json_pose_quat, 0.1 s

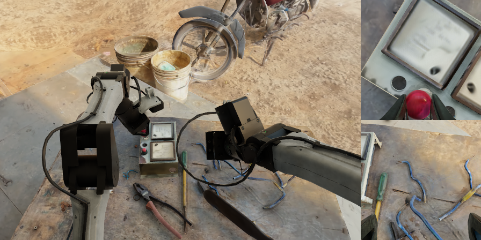R 385 -83 181, 71 2 -70, 2 -100 -1, 86. L 543 147 87, 22 -34 -91, -84 -54 0, 23. Camera -117 72 737, 73 -5 -68, -6 -100 0
{"right": {"position": [0.385, -0.083, 0.181], "rotation": [0.009, -0.922, -0.004, -0.386], "gripper": 0.086}, "left": {"position": [0.543, 0.147, 0.087], "rotation": [0.100, 0.857, -0.471, 0.184], "gripper": 0.023}}

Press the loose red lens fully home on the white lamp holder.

{"right": {"position": [0.385, -0.082, 0.181], "gripper": 0.085}, "left": {"position": [0.541, 0.146, 0.089], "rotation": [0.103, 0.856, -0.472, 0.184], "gripper": 0.000}}
